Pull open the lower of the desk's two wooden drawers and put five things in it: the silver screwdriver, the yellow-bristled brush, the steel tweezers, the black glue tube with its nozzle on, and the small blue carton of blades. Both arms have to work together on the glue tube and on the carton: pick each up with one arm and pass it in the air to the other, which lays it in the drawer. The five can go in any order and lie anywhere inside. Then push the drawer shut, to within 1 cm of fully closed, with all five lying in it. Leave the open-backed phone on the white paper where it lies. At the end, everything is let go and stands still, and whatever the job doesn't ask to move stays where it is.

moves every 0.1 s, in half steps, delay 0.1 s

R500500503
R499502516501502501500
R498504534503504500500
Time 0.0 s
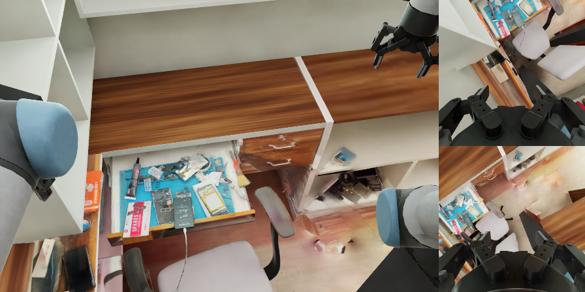C550 R600634416499600500594501467085 L417633333499600501594501467085

R498510558506506500500
R497514582507508501500
R496520608510512501500
R494528630513514501500
R490538655514516502500
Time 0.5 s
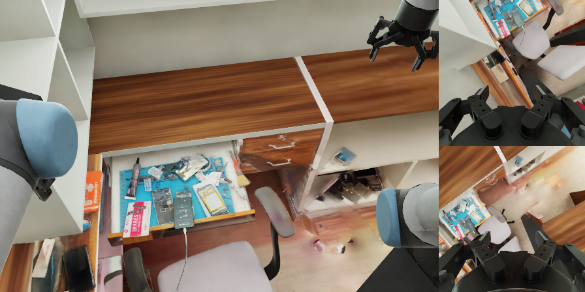C550 R600635425498600503593503464085 L417633333499600501594501467085

R488550675516520501500
R486562694517522502500
R484576709519524504500
R481594720521524503500
R477612727524526506500
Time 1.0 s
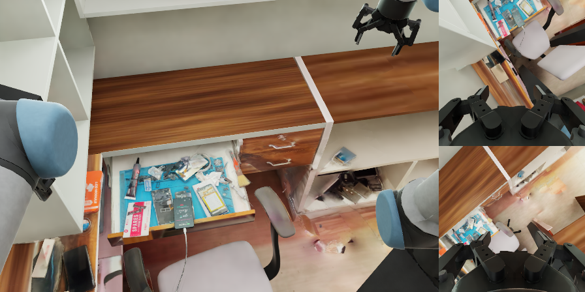C550 R598642449498599511590506456085 L417633333499600501594501467085

R473630735526528508500
R477606678519522506500
R475622676520522508500
R473640677520524508500
R467670688523526510500
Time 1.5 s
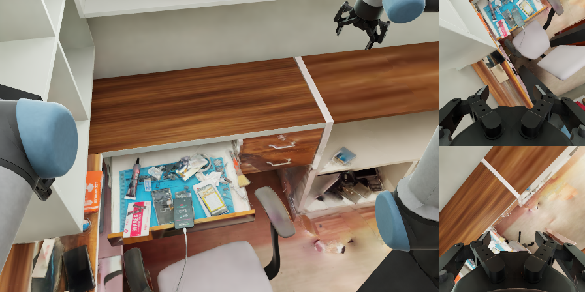C550 R595659484497597524582516445085 L417633333499600501594501467085

R473640650519522509500
R469662648520522511500
R467684644522524512500
R460716646525526515500
R467678612519522512500
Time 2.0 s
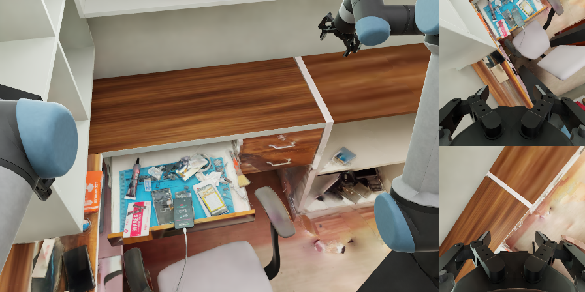C550 R591680506497594534575525438085 L417633333499600501594501467085

R466696602519522515500
R464714589520524516500
R461744581523526519500
R468700558519520515500
R466714542520522516500
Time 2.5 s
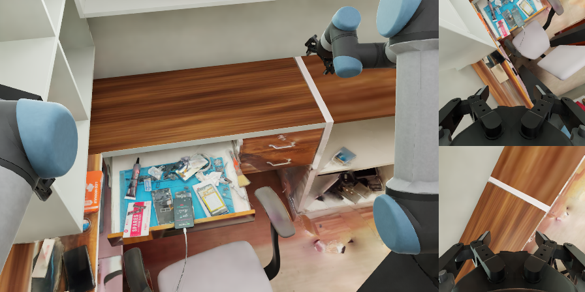C550 R586710524495589545564538433085 L417633333499600501594501467085

R467726521521522519500
R465750503523524522500
R472700495518518519500
R471708476519518521500
R473712456519518521500
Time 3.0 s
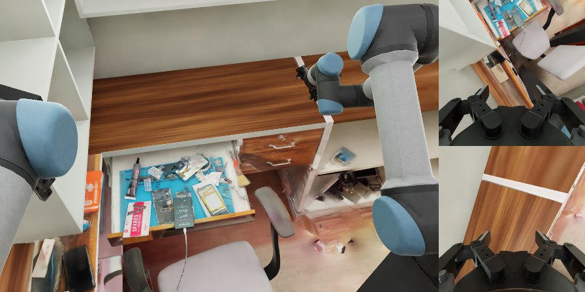C550 R581746530492582557551552432085 L417633333499600501594501467085

R475728433521520522500
R475736409521520525500
R480682421516516521500
R484676406516516521500
R488668393516514521500
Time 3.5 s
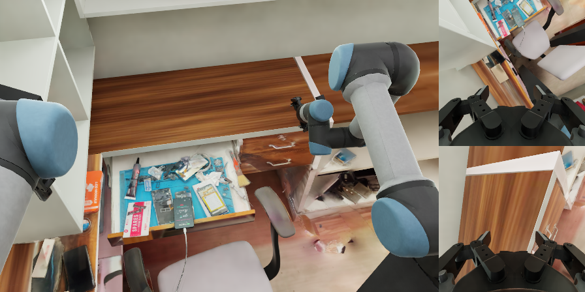C550 R578778521490574566537565433085 L417633333499600501594501467085

R488670374516516521500
R491668360516514523500
R493658352516514523500
R496644349515512522500
R499626351514512521500
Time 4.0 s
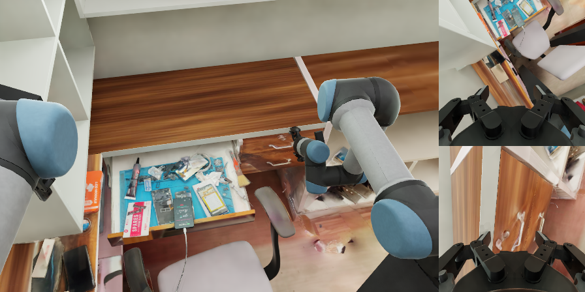C550 R576802504487567574525574437085 L417633333499600501594501467085

R499608360511510518500
R501590373509508517500
R502572390509506514500
R502556409506506511500
R502540433505504507500
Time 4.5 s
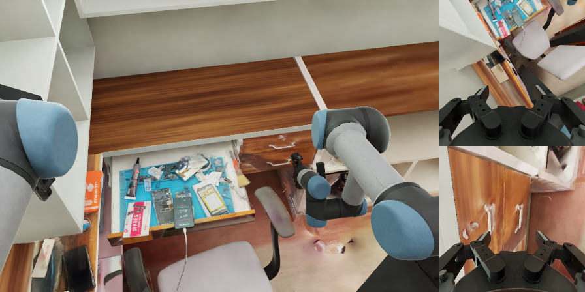C550 R576818484485560578514580441085 L417633333499600501594501467085

R500526456
R499516472
R499510483
R500506489
R500504492
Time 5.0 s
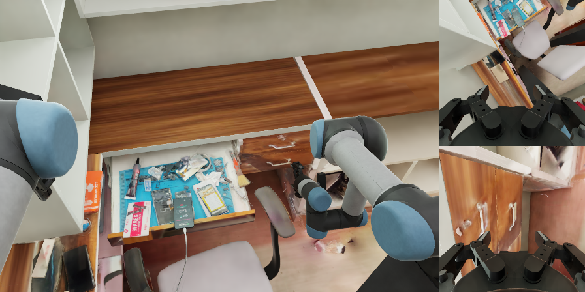C550 R576821478485559580512581443085 L417633333499600501594501467085

R500504494
R500504494
R501504496
hold
hold
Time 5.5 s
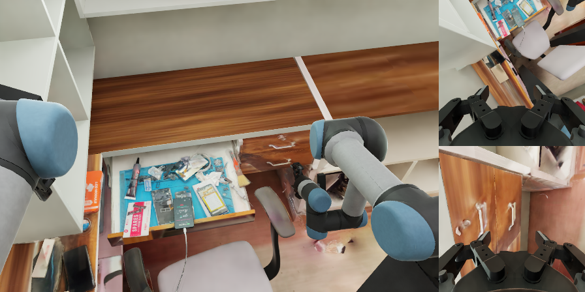C550 R576822477485559580512581442085 L417633333499600501594501467085

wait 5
R497506509
R494524527
R491546554
R485570581
R481584605
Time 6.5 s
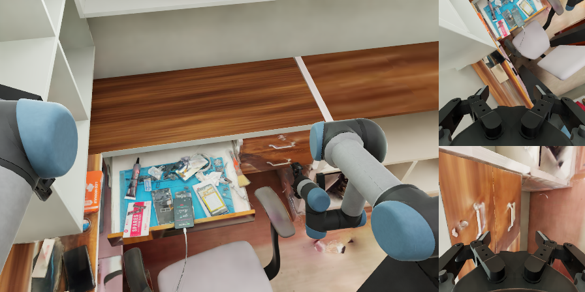C550 R576824480485559579512581442085 L417633333499600501594501467085

R478590618
R476582620
R477568607
R482550584
R487532556
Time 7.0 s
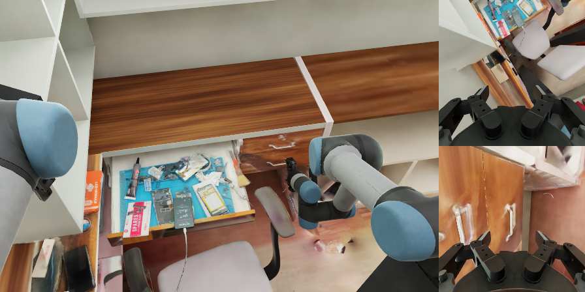C550 R573837496485559579512581442085 L417633333499600501594501467085

R491518533
R495508517
R496504507
R497502503
hold
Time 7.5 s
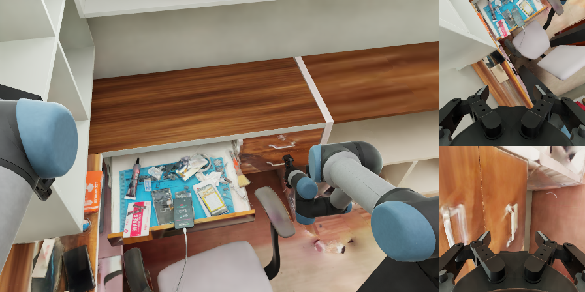C550 R572840502485559579512581442085 L417633333499600501594501467085

hold
hold
hold
hold
hold
hold
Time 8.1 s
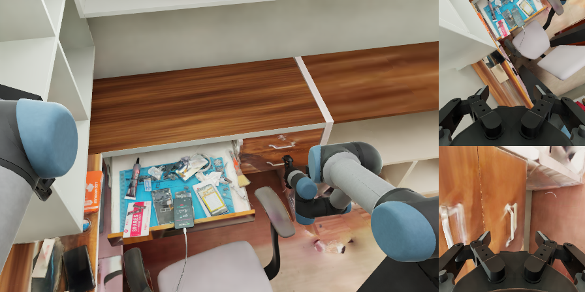C550 R572840502485559579512581442085 L417633333499600501594501467085

R500496503
R500496503
R499496504
R499496504
R500496503
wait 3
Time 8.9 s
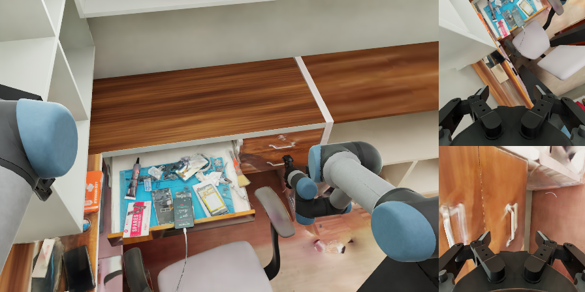C550 R572840502485559579512581442085 L417633333499600501594501467085

hold
R499506507500500500460
R498512514500500500460
R496516519500500500460
R496522519
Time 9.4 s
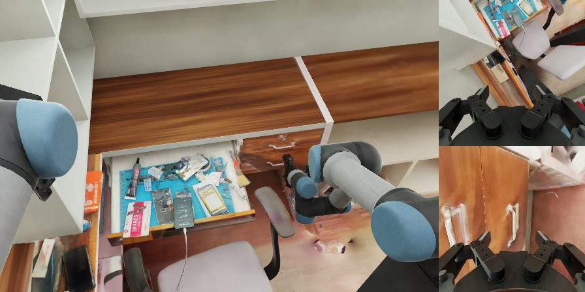C550 R572839503485558580512581443080 L417633333499600501594501467085

R496524516499500501460
R498524514499500501462
R498522511497500500477
R496522510497500500478
R497520509497500500484
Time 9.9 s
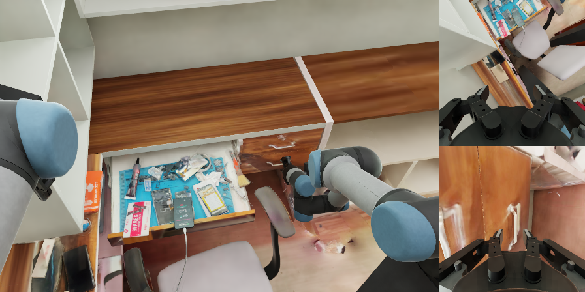C550 R571841507485558580511581443033 L417633333499600501594501467085

R499520507497500500495
R499518504
R499518504
R499518501
R499516501
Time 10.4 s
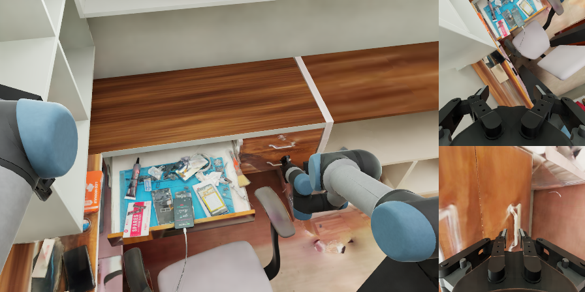C550 R571843509485559580511581442023 L417633333499600501594501467085

R500516500
R500516500
R499516499
R499514499
R499514499
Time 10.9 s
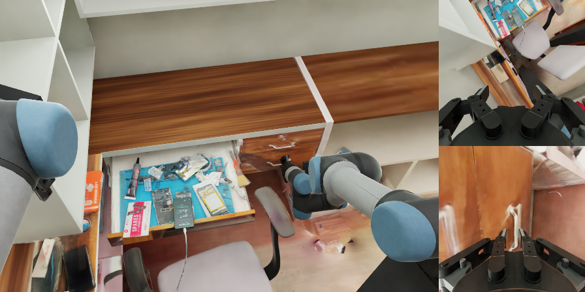C550 R570844510485559579511581442023 L417633333499600501594501467085

R499514499
R499514499
R499514499
R499516499
R499514499
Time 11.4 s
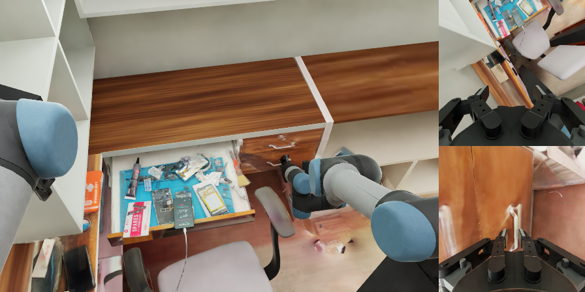C550 R570845511485559579511581442023 L417633333499600501594501467085

R499512499
R500510497
R500508497
R498506496
R498506496
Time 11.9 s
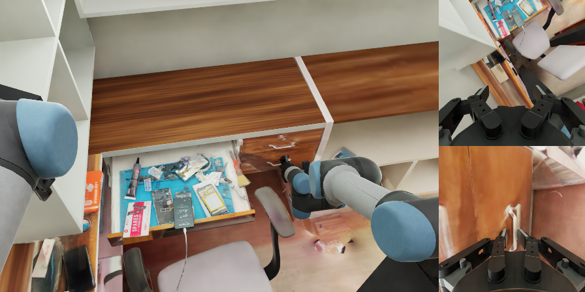C550 R570846511485559579511581442023 L417633333499600501594501467085

R500506494
R500506494
R500506494
R500504497
R500504497
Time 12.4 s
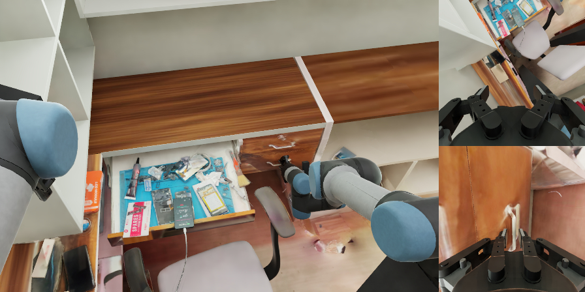C550 R570846511485559579511581442023 L417633333499600501594501467085

hold
hold
hold
hold
R499498501501500499477
R500498500501500499477
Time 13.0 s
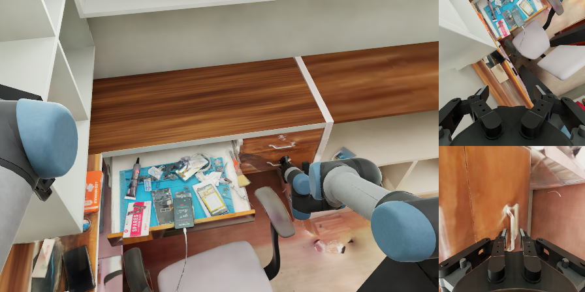C550 R570847511485559579511580442023 L417633333499600501594501467085

R500498500501500499477
hold
R501500501500500500487
R501498499500500500491
R501498499500500500491
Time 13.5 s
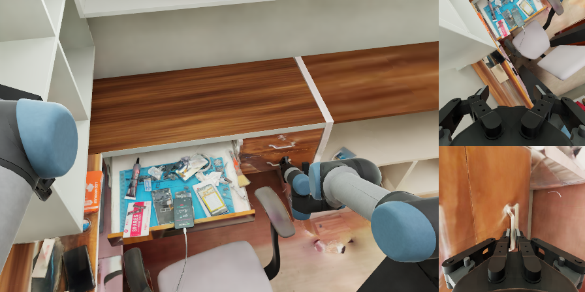C550 R570846510485559579511581442009 L417633333499600501594501467085

R501498499500500500491
hold
hold
hold
R500498503
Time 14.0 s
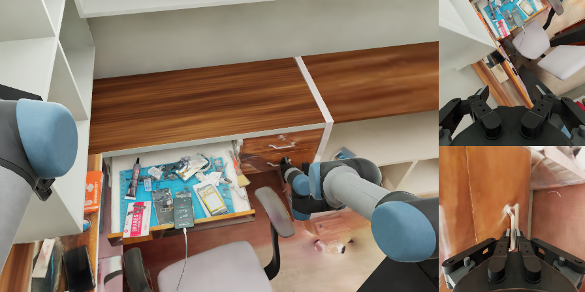C550 R570846510485559579511581442009 L417633333499600501594501467085

R503498491500500503491 L506508505500484500460
R505498480 L512516514500468500460
R505498480 L512516514500468500460
R506498473 L516522518500458500490
R507498469 L519524521500454500468
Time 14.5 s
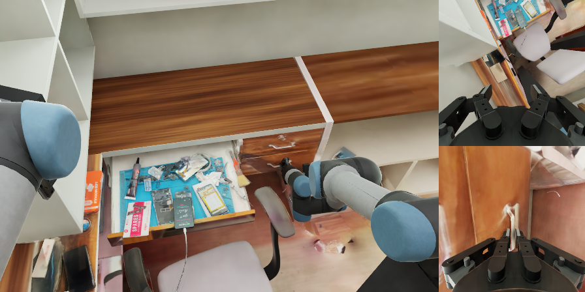C550 R570846509484559579511581442009 L418634334499600501597501474074

R506498473 L516522518500460500483
R507498469 L519524521500456500500
R507498466 L521526522500452500500
R507498471 L518522519500460500500
R507498469 L518524522501454499500
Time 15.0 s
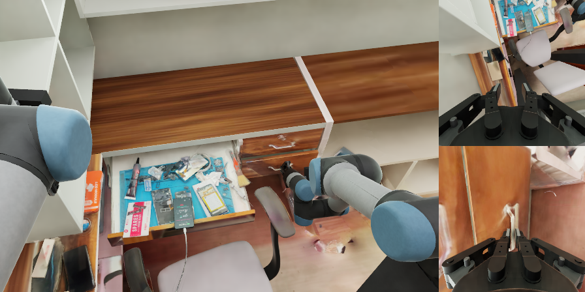C550 R571846504484559579511581442009 L420637336499600500600501496042

R507498466 L519526523501450499500
R507498471 L518522519501460499500
R507498469 L519524521500454500500
R507498466 L521526522500450500500
R507498471501498499491 L518522519500460500500
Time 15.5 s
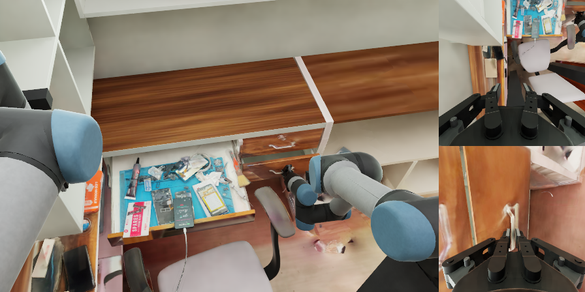C550 R572846498484559579511581442009 L423641339499600500598501522042

R507498469 L519524521500454500500
R507498466 L519526523500452500500
R506498473 L518522519500460500500
R507498469 L518524522500454500500
R507498466499504501491 L519526523500450500500
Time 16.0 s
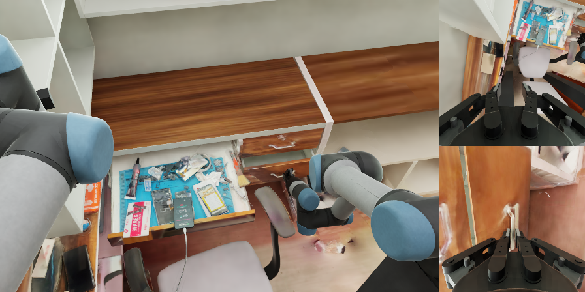C550 R573846493484558580511581443009 L426645342499600500589501545042

R507498471497506503491 L516522521500460500500
R507498469497506503491 L518524522501454499500
R509498464 L519526523501450499500
R507498471500500500491 L515522519501460499500
R507498469501496496491 L518526522500456500500
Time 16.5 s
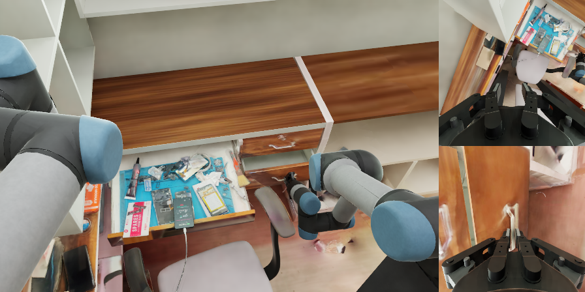C550 R574846488485559579510581442009 L428648345499600500576501565042

R507498466501490493491 L518528525500452500500
R507498471501492493491 L515522519500460500500
R506498467501492496491 L515524522500454500500
R509498464500500500490 L516526523500450500500
R507496471497506506490 L514522521500460500500
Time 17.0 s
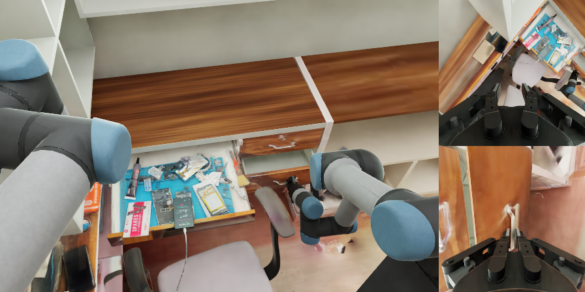C550 R575846484484559579513581442010 L430651348499600500561500579042

R507498469496514507490 L515524522500454500500
R509498464496512507490 L515526525500450500500
R506498473497510506490 L514522521500460500500
R507498469499506504491 L514524524501454499500
R507498466499498499490 L515526525501452499500
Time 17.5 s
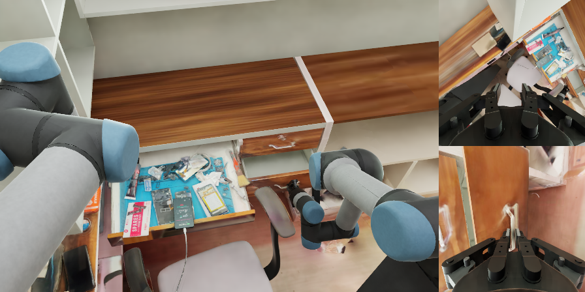C550 R576846478486560579509580441010 L432655351499600500538501592042

R507498471500492494490 L514522521501460499500
R507498469501488490490 L514526524500456500500
R509498464501490490490 L515528525500450500500
R507498471501492493491 L512522522500460500500
R507498466500498497491 L512524525500454500500
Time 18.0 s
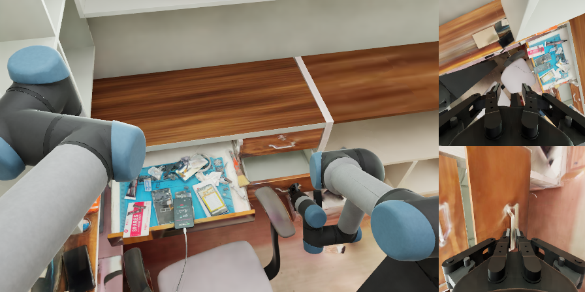C550 R577846474485560578512580441009 L434658354500600500518500598042

R509498464499504504490 L512526525500450500500
R506498470497508509490 L511522521500460500500
R507498466498510511490 L511524524500454500500
R509498464499508510490 L511526526500452500500
R507498469500504506491 L509522522500460500500
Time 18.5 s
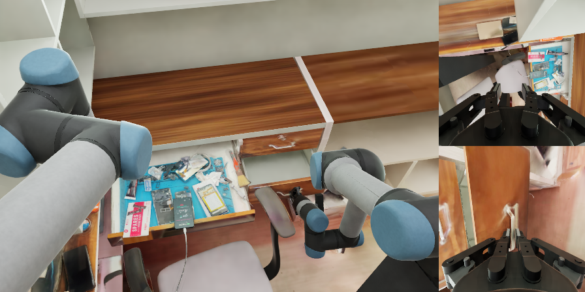C550 R578846468485561578511579440009 L436662358500600500492500600042

R507498466501500499491 L511524526500454500500
R508498461501494493490 L512526528500450500500
R507498469501492490490 L511520524501460499500
R507498466501492490490 L511522526501456499500
R507498463501494493491 L511524529503452500500
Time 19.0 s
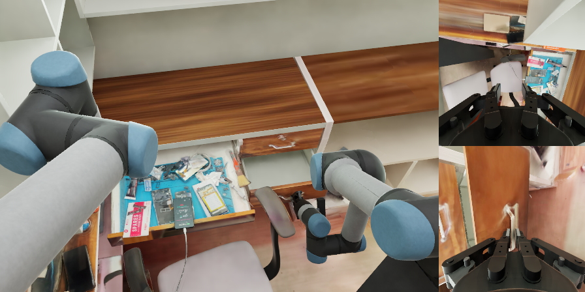C550 R579846463485561578512579440009 L437666361500600499468501595042

R507498469500498500491 L509520525501460501500
R507498466499504507490 L510522528501454501500
R509498464499508513490 L510524531500452500500
R507498469498508511490 L508518527500460500500
R507498469499506510491 L510520528501458499500
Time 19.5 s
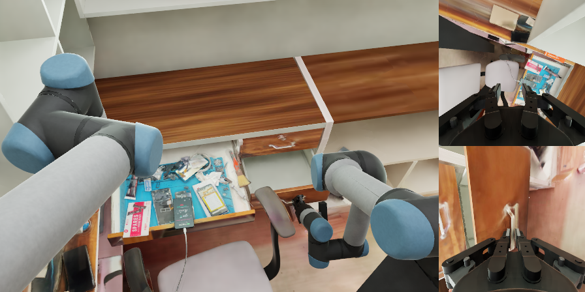C550 R580846458485561578512579440009 L438669365500600499447500585042

R506498467500504506491 L510520528501458499500
R507498469501500499490 L508518527503458500500
R507498469503496491490 L508518527503458500500
R507498469502492489490 L508516527501460501500
R507498471502492489490 L508516527500462500500
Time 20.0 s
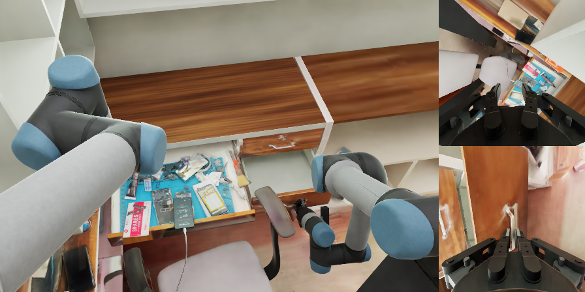C550 R581846454485561578510579440010 L439673368500600500430500571042

R506498473500494492491 L507514525500466500500
R506498476 L506514522500470500500
R505498477499502504490 L505512521501472499500
R505498480498504511490 L506512520501474499500
R504498481499506516490 L505510518503476500500
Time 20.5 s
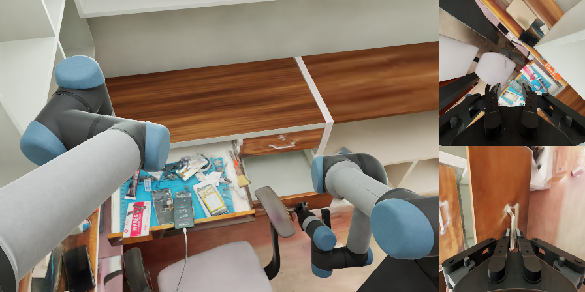C550 R582846450485562577514579440010 L440675371500600499418500558042

R504498484499504513490 L505508518503478500500
R504498484499504510491 L505508515501480501500
R504498487500500503491 L503506514500484500500
R504498487503498494490 L505506513500486500500
R502498489504496487490 L505504513500488500500
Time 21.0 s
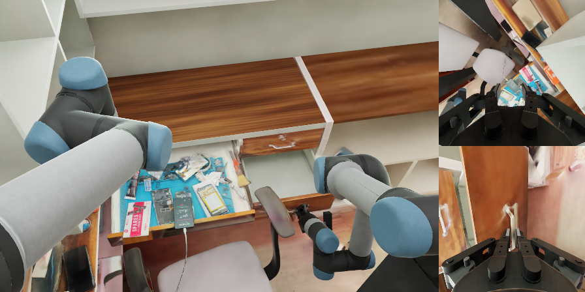C550 R582846448483562577509579439010 L440677372500600500413500549042

R504498490505496486490 L505504513501488499500
R504498490505498488490 L505504513501488499500
R504498490504498493491 L505504513503488500500
R503498491501500501490 L503504511503488500500
R503498491502502510490 L503504511501488501500
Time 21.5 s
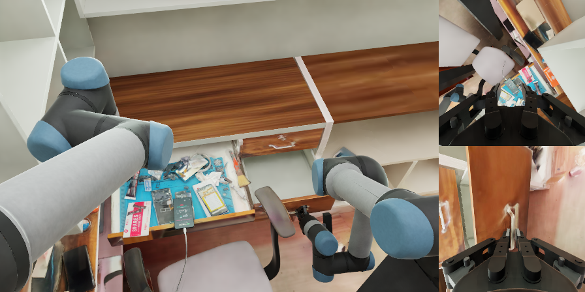C550 R583846446485561578514579440010 L440678373500600499410500543042

R503498491501506514490 L503504511500488500500
R503498491499506513490 L503504511500490500500
R503498491499508510490 L503504511500490500500
R503498491499506507491 L503504511501490499500
R503498491500500500490 L503504511501490499500
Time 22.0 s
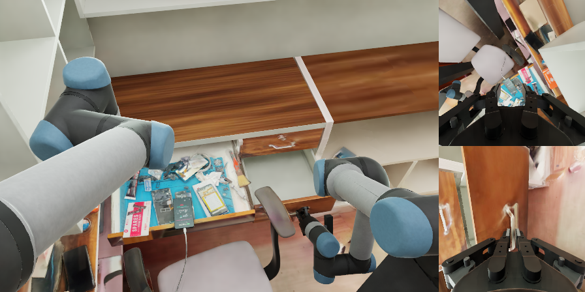C550 R583846445484561578509580440010 L441678374500600499407500537042

R503498494 L503502508501492499500
R501498496 L502500507501494499500
R501498496 L502500507
L500498506
L500498506
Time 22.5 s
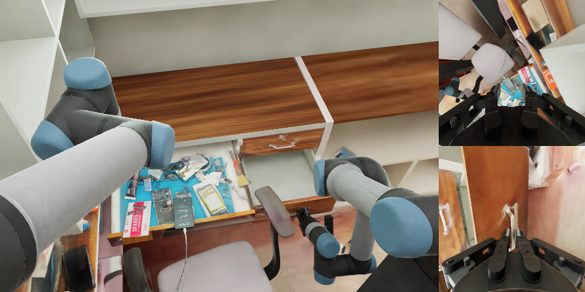C550 R583846444484561578509579440010 L441679375500600499406500534042

L499498504
hold
hold
hold
hold
